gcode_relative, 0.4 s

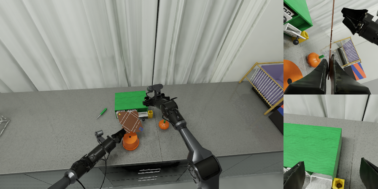R 485 -119 222, 79 27 -55, 26 -96 -10, 69. L 305 47 167, 70 -71 -4, -34 -38 86, 1. Camera -50 -27 854, 66 -4 -75, -7 -100 0

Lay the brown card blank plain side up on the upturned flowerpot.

T1 G91 G1 X0.0 Y0.0 Z0.0 A0.0 B0.0 C0.0 S68.5
T2 G91 G1 X-26.8 Y2.0 Z-19.5 A-9.1 B13.7 C0.0 S0.0
